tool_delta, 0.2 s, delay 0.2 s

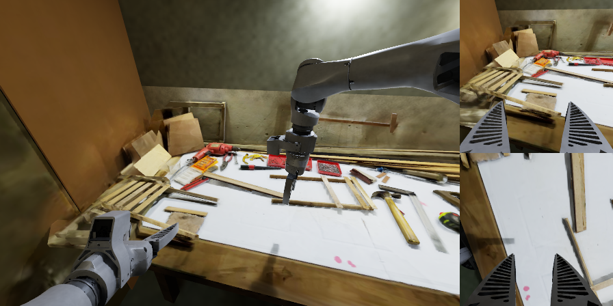R 206 453 499, 0 100 0, 50 0 87, 74. L -213 425 338, 0 50 87, 100 0 0, 119. Base. Head 0 30. Camera 632, 0 50 87, 100 1 0

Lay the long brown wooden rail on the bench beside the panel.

R500500500500500500499 L500500500500500500500 B521501509
